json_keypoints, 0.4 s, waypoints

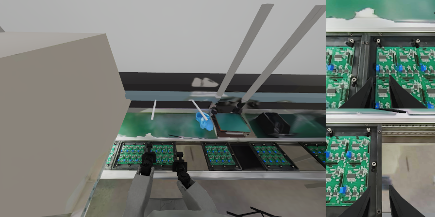R 392 -69 27, 71 0 -70, 0 -100 0, 27. L 443 149 39, 70 0 -71, 0 -100 0, 26. Base. Camera 159 58 827, 72 -1 -70, 0 -100 1
{"right": {"points": [305.9, -68.8, 111.1, 391.7, -45.5, 27.2, 391.6, -92.8, 27.2]}, "left": {"points": [358.6, 149.0, 124.3, 442.7, 125.7, 38.8, 442.8, 171.8, 38.8]}, "base": [0.0, 0.0, 0.000]}

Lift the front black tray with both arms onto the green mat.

{"right": {"points": [311.2, -67.8, 103.3, 396.4, -44.4, 18.6, 396.0, -92.2, 18.6]}, "left": {"points": [358.5, 149.0, 124.2, 442.7, 125.9, 38.8, 442.9, 171.8, 38.9]}, "base": [-0.1, -0.1, 0.000]}
